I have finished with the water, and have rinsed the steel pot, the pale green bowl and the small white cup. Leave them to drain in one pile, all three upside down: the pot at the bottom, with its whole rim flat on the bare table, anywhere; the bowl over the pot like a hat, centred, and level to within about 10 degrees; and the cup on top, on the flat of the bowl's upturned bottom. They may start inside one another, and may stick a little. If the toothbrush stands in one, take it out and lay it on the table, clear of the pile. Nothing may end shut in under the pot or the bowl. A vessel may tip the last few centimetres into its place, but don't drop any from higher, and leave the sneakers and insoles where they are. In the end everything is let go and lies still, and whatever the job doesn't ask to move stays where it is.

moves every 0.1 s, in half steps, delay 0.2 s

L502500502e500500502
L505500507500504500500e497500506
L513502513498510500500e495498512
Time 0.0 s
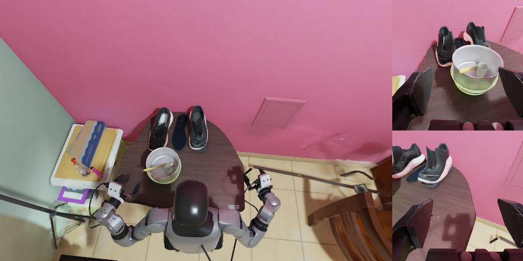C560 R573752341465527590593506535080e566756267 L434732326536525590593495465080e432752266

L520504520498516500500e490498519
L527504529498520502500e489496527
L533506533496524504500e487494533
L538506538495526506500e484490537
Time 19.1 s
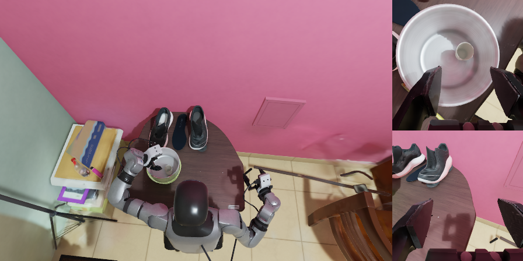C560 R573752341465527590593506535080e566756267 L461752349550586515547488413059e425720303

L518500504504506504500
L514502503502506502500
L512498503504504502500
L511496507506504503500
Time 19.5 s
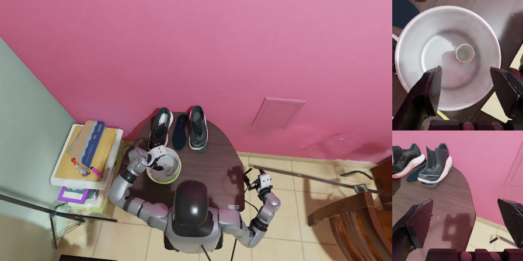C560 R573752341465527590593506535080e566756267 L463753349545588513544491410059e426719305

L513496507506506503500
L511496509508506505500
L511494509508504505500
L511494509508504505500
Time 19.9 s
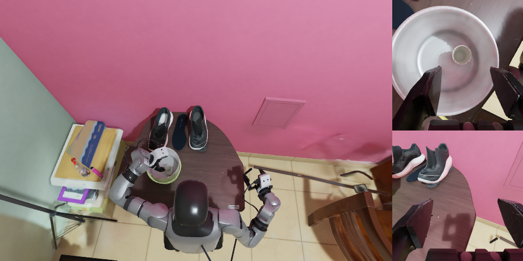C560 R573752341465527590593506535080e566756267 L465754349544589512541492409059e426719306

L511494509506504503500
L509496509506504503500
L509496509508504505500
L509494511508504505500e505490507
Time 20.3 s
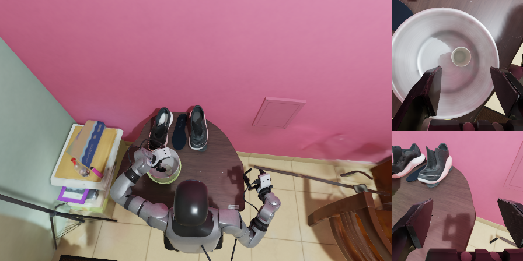C560 R573752341465527590593506535080e566756267 L466755349541590511539494408059e427719307

L511494511508504505500e505488507
L511498507504504502500
L512500505504504502500
L509494507
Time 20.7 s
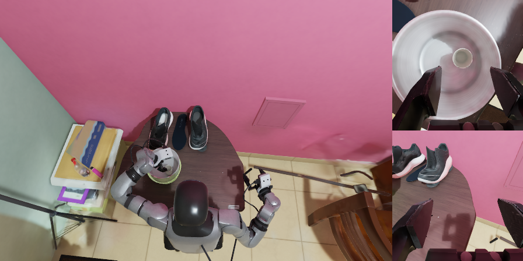C560 R573752341465527590593506535080e566756267 L467756349538592512537497407059e428718308

L507490509
L505490509
L505488509
L505488509
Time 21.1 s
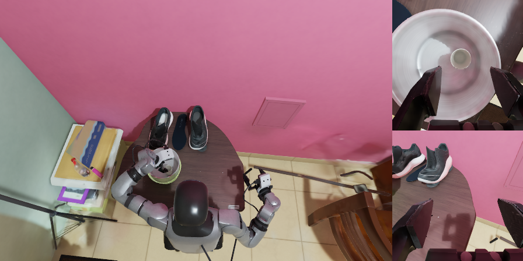C560 R573752341465527590593506535080e566756267 L468757349537592511536497407059e428718309

L503490508
L503494506
L502496504
L500496504
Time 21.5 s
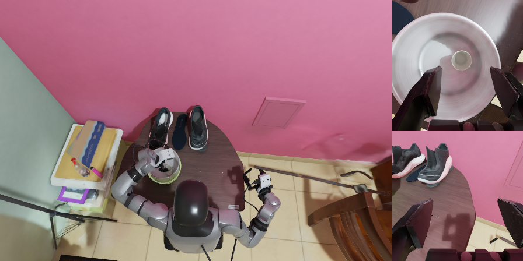C560 R573752341465527590593506535080e566756267 L469756349537592513536498407059e428718309

hold
hold
hold
hold
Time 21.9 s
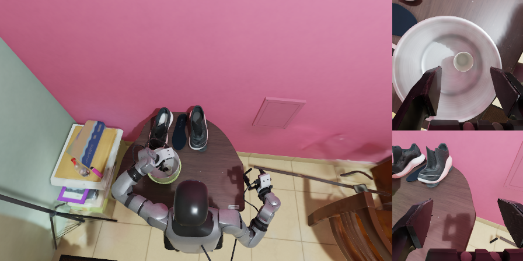C560 R573752341465527590593506535080e566756267 L469755350538592514536500407059e428718309

L500514500e500506502
L504542504e502522504
L509576507500502502500e501540506
L518594506e503550506
L520590502502502498500e504550500
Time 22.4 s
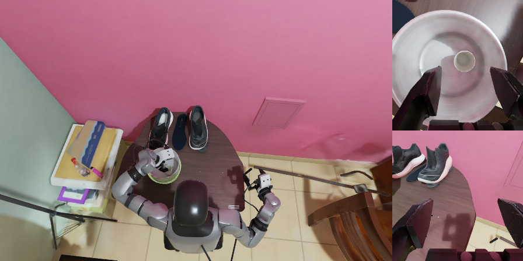C560 R573752341465527590593506535080e566756267 L469760350537592513536499407059e428721309

L516564500e502538498
L510528501e500518498
L506506501
hold
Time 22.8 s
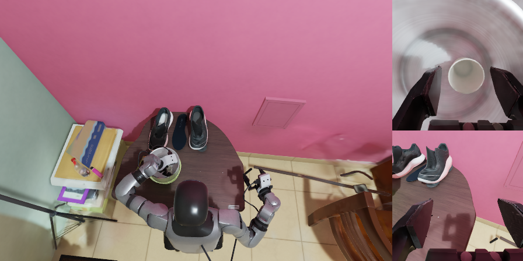C560 R573752341465527590593506535080e566756267 L471775350537592513535499407059e429728310

hold
L502500496
L502500496
L502500496
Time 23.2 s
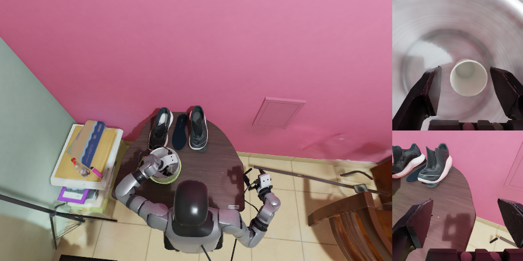C560 R573752341465527590593506535080e566756267 L471775351537592514536500407059e429729310

hold
hold
hold
hold
L500500500500500500465
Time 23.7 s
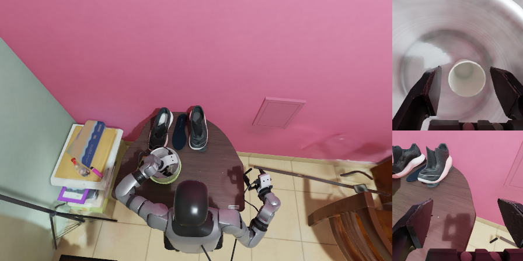C560 R573752341465527590593506535080e566756267 L471775350537592514535499406059e429729310

L500500500500500500465
L500500500500500500478
L500500500500500500488
L500500500500500500488
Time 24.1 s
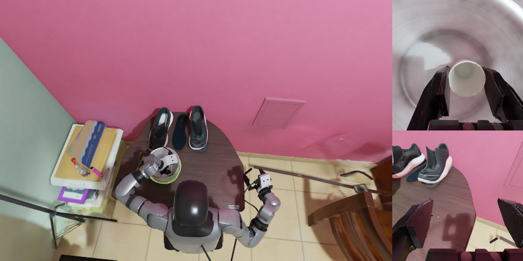C560 R573752341465527590593506535080e566756267 L471775350537592513535499406038e429728310

L500500500500500500488
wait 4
L500466500
L500430500
L500406500
L500404498
L499410494
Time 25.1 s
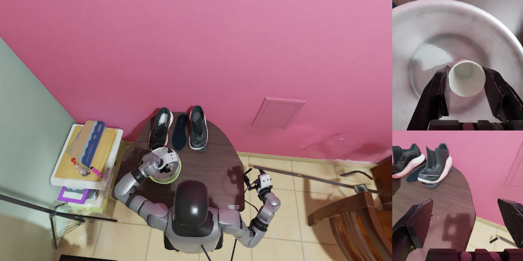C560 R573752341465527590593506535080e566756267 L471767351538591515535501406038e429725310

L496412496
L503428490496514502490
L514444483496530502490
L520472478496530502490
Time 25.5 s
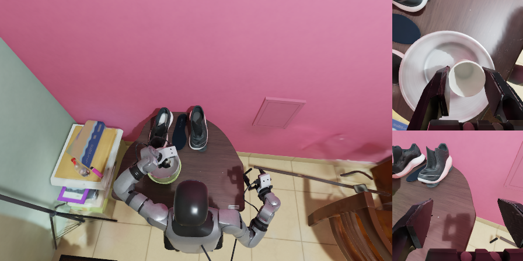C560 R573752341465527590593506535080e566756267 L473749350539591514532501405038e430716312

L524490480498524502490e506478501
L524500480498518502490e504482500
L527502475496520500490
L527504477498518500490
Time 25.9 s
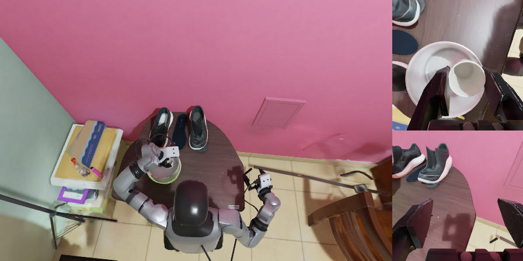C560 R573752341465527590593506535080e566756267 L476743347540591507517500401038e432711312

L522500486500514500490
L519504488500510500490
L519510488500510500490
L524514482500512500490e504494502
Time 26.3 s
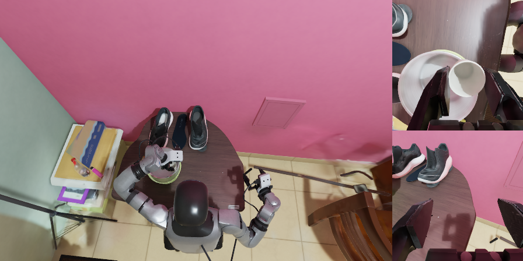C560 R573752341465527590593506535080e566756267 L480744343540592502507499400038e432710313

L524516480500512500490e504494502
L524518478498512500490
L522520480498512500490
L524518480498512500490
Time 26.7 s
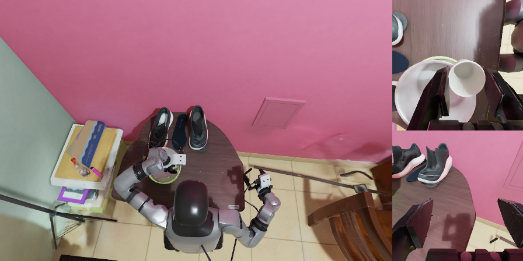C560 R573752341465527590593506535080e566756267 L484746340540592500500500400038e433709313

L517512488500508500490
L517514488500508500490
L515520487500508500490
L518524486498508500490
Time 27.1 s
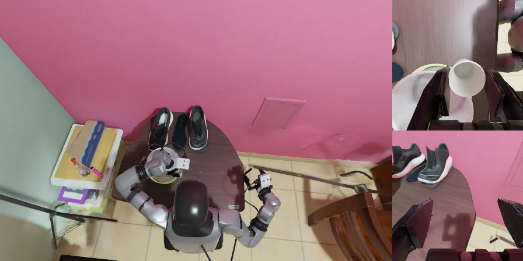C560 R573752341465527590593506535080e566756267 L487749337540592497493499400038e434710315

L518524486500508500490
L520524486500508500490
L520524484500508500490
L520524484500508500490
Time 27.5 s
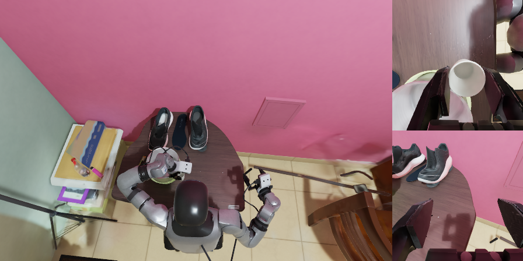C560 R573752341465527590593506535080e566756267 L490753334540592495488499401038e434712316

L516522486500508500490
L515524487500508500490
L513526489498508500490
L515528489498508500490
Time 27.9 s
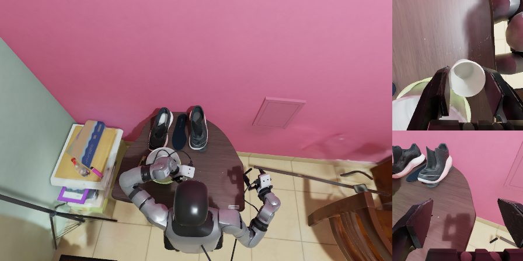C560 R573752341465527590593506535080e566756267 L493757331540592492483499402038e436715318

L513530489500508500490
L513530489502508500490
L513530489502508500490
L513530489500508502490
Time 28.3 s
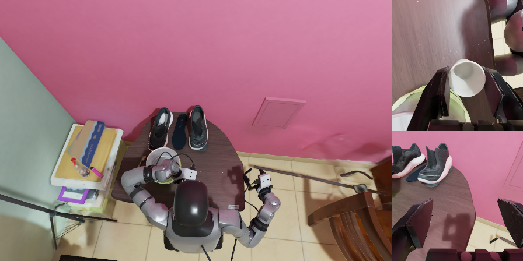C560 R573752341465527590593506535080e566756267 L495762328540591490478499402038e437718319

L511530491500508502490
L509530493500508502490
L509532493500508500490
L509534493502508500490
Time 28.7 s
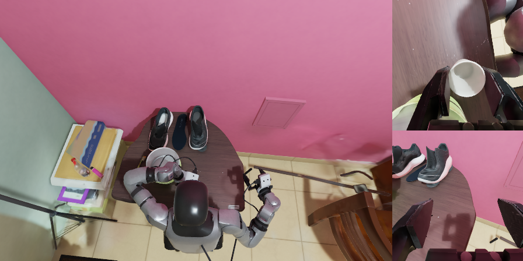C560 R573752341465527590593506535080e566756267 L497766326539591488474498404038e438721321

L509536493502508500490
L509534493502508500490
L509534493500510500490
L509534493500510502490
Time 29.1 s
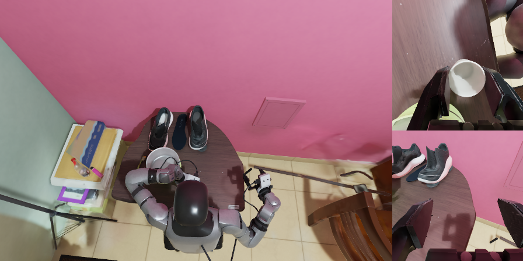C560 R573752341465527590593506535080e566756267 L498772324539591486469499405038e439724321

L509532493500508502490
L507532495502506502490
L502530496502506500490
L502528498502506500490
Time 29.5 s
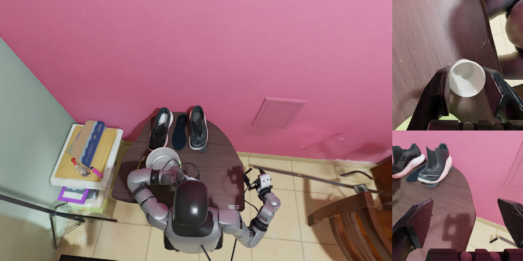C560 R573752341465527590593506535080e566756267 L500777323538591484464499407038e440727322

L502524500500506500490
L502522500
L502520498500506502490
L502520496
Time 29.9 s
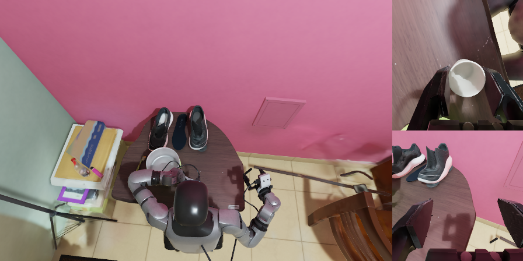C560 R573752341465527590593506535080e566756267 L500782323538591484462499407038e441729322

L500518498
L500518498500504500490
L502516498
L502514498500504500490
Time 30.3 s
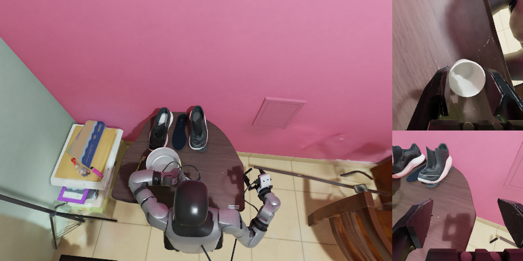C560 R573752341465527590593506535080e566756267 L500784322537591483460499408038e441730322

L500512498
L500512498500504502490
L500514496
L502514496500506502490
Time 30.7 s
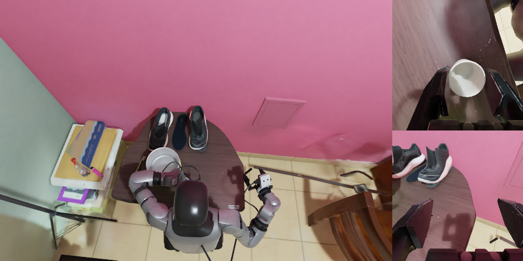C560 R573752341465527590593506535080e566756267 L501786322538591483459499409038e441731322

L502514496
L500514496
L500514496
L500514496500504500490
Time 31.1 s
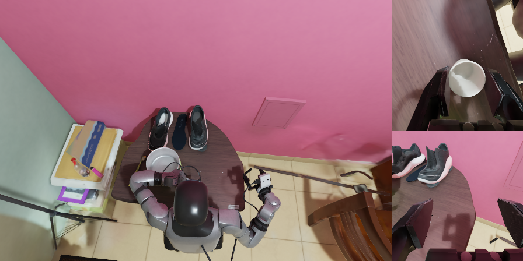C560 R573752341465527590593506535080e566756267 L501787322537591482458500409038e442732322

L500512496
L500508496
L500504498
hold
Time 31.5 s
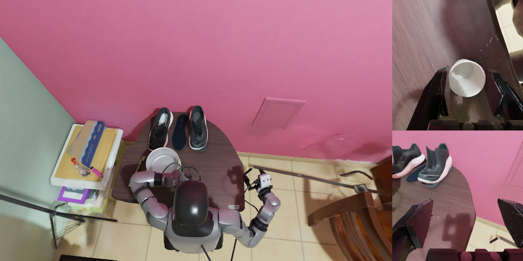C560 R573752341465527590593506535080e566756267 L501789322537591482457499410038e442733322

L500504498
L500504498
hold
hold
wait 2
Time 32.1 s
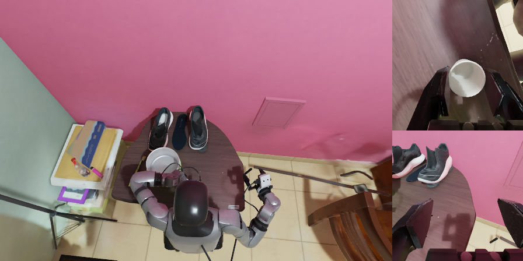C560 R573752341465527590593506535080e566756267 L501790322537591482456499410038e442733322

L500500500500500500521
L500500500500500500521
L500500500500500500515
hold
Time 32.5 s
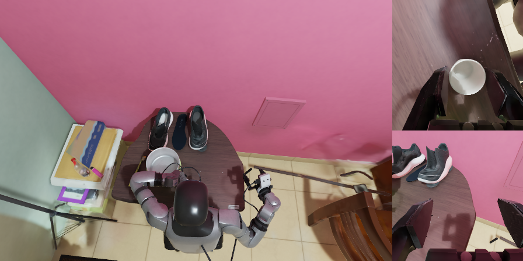C560 R573752341465527590594506535080e566756267 L501790321537591481456499410056e442733322

hold
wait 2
L498464502500500498500
L493428505499498494500
L489400511500494484500
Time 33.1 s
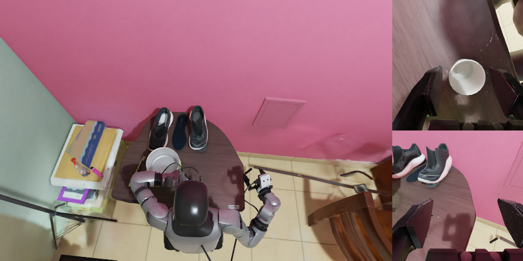C560 R573752341465527590594506535080e566756267 L501789322537591482456500410057e441732322

L487398513499492474500
L486396515499490468500
L488394517501492466500
L495428508500496476500
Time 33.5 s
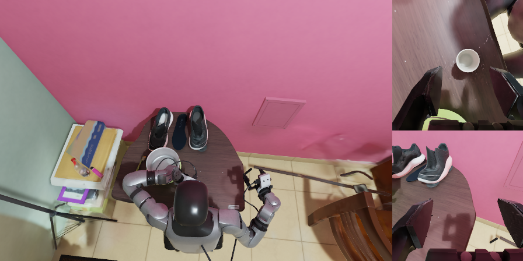C560 R573752341465527590594506535080e566756267 L497772326548587485463505407057e434724317

L504464502499500488500
L506488499
L502496502
L500496504
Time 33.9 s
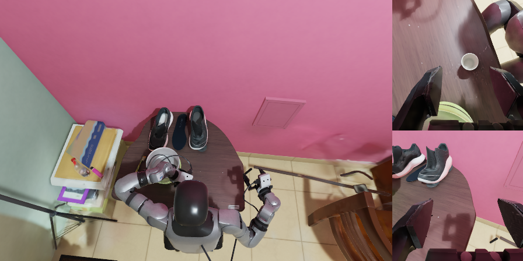C560 R573752341465527590594506535080e566756267 L497764326556582486464508407057e430721312

L500496504
hold
hold
L500498504502500498500e498500498
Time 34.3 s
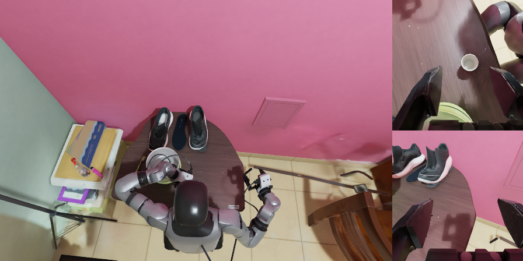C560 R573752341465527590594506535080e566756267 L497763326556581485464508407057e430721312

L503494510509502495500e496504496
L508486523517504490500e497508494
L512478535526504485500e495512491
L513468548534504479500e493516489
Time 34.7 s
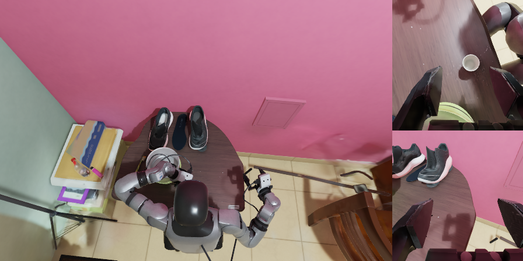C560 R573752341465527590594506535080e566756267 L497762327558581487464510407057e430721312

L510458555544506478500e491518485
L504450563553508477500e490520483
L495444568560508480500e488520479
L485442567566508485500e488520477
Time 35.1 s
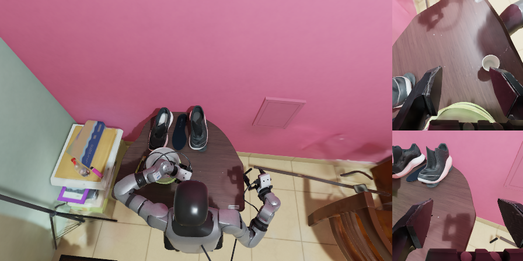C560 R573752341465527590594506535080e566756267 L499758335567575500464532412057e428724310

L473440566571508493500e487520473
L459444562574506502500e487518471
L446450557575506510500e487518467
L433458549574504520500e486514464
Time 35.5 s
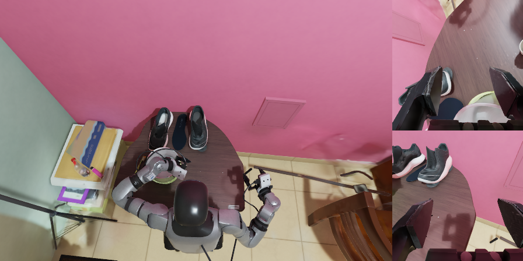C560 R573752341465527590594506535080e566756267 L496749346573564522465563431057e426728305

L423466544571504531500e488512463
L414478537566502541500e488508463
L405490528557500550500e490506463
L395502521548500557500e490502461
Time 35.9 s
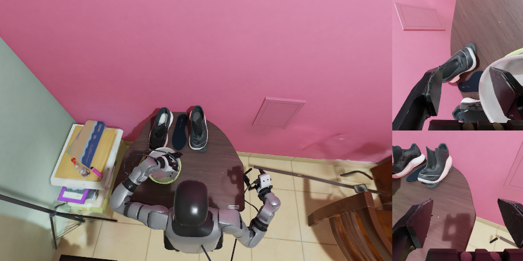C560 R573752341465527590594506535080e566756267 L485745354567559546455581461057e424731299

L392506515540498560500e490498463
L387514509532496564500e492496465
L385516500524496565500e493494465
L386514494516494564500e493492469
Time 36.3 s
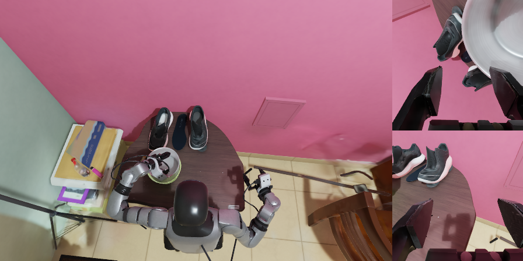C560 R573752341465527590594506535080e566756267 L464748358543564563427566482057e422732291

L391514489508494559500e495490473
L399514484502492555500e496490476
L409512483499494548500e496490479
L425506482498494540500e498490484
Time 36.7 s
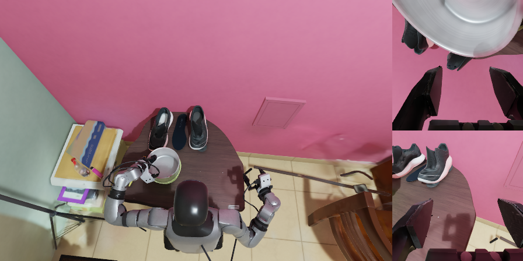C560 R573752341465527590594506535080e566756267 L444752356517571568409539482057e421731286

L441504486497496530500e499492488
L463502490498498520500e499494492
L481502494499498510500e500496496
L494502495
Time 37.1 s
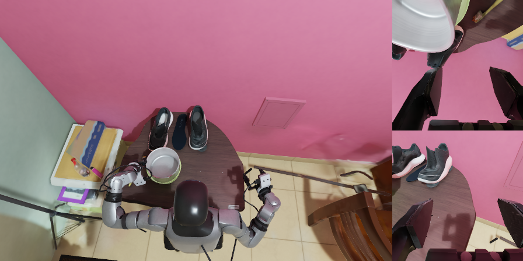C560 R573752341465527590594506535080e566756267 L434753354502574568405522480057e421730284

L498502498
L500504498
L500504498
L500504498
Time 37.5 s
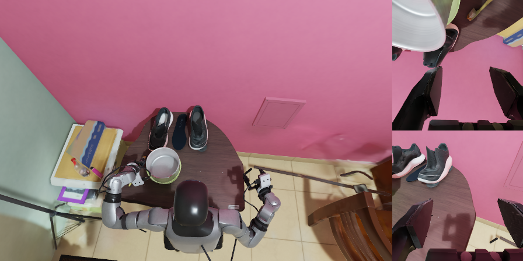C560 R573752341465527590594506535080e566756267 L432753354500573568404520479057e421730283

hold
hold
hold
hold
R498500504e500500502
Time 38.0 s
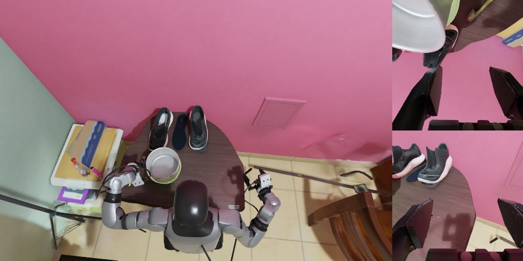C560 R573752341465527590593506535080e565756267 L432753353500574568404519479057e421730283

R493500511504496496500e499504510
R483500526507492493500e498508520
R474498540511486487500e497512534
R460500552514482483500e494514544
R445498563518476478500e491516553
R426496571523470472500e488516563
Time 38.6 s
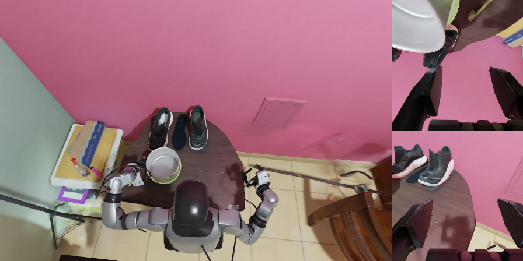C560 R570751346461523589592499540080e565758271 L432753353500574567404519479057e421729283

R406492575526464464500e485512571
R384488575529458457500e482508579
R362482572534452447500e479502584
R343478562538446440500e475496590
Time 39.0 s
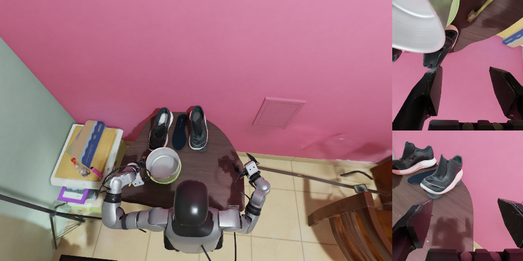C560 R555749360447518583578473556080e562760285 L432753353500574567404519479057e421729283

R326478549543442432500e469488591
R314480529548438424500e465480591
R308486511553434417500e463472589
R310494493557432409500e459464586
